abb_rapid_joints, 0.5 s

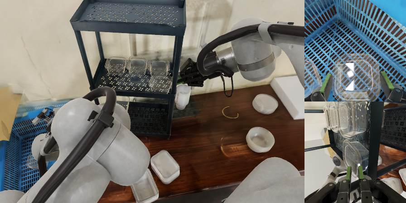R joints 29 -27 -39 -145 52 120 -20, 447 -198 365, 20 85 -49, -12 -48 -87, 17. L joints 103 -50 -125 -148 -41 180 -49, 490 361 44, 32 53 -78, 85 -52 0, 91. Camera -117 -2 925, 64 -12 -76, -18 -98 0
T_ROB_R: MoveAbsJ [29.4,-27.2,-38.7,-145.3,52.1,119.6,-20.1], vmax, fine, tool0;
T_ROB_R: g_MoveTo 17.1;
T_ROB_L: MoveAbsJ [103.3,-49.7,-124.8,-147.7,-40.6,180.1,-49.3], vmax, fine, tool0;
T_ROB_L: g_MoveTo 90.8;

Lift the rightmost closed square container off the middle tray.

T_ROB_R: MoveAbsJ [33.1,-24.1,-36.5,-144.7,57.0,124.0,-20.5], vmax, fine, tool0;
T_ROB_R: g_MoveTo 18.1;
T_ROB_L: MoveAbsJ [98.9,-48.7,-119.8,-149.0,-40.3,177.5,-48.5], vmax, fine, tool0;
